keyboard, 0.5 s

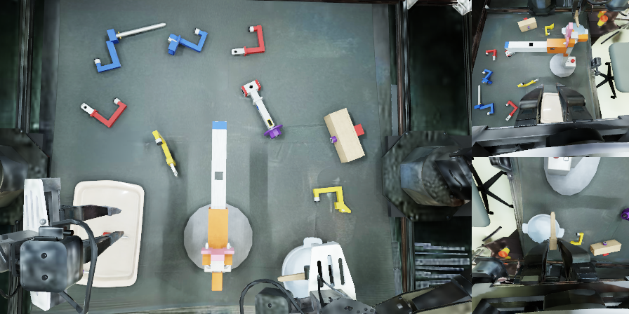R 162 539 -174, -2 100 -3, -8 3 100, 16. L -154 460 -66, 66 75 8, 5 6 -100, 25. Camera 699, 5 100 7, 100 -5 0

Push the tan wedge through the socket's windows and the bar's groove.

R> a34 r36 w47 i1 e2 x16 L> a1
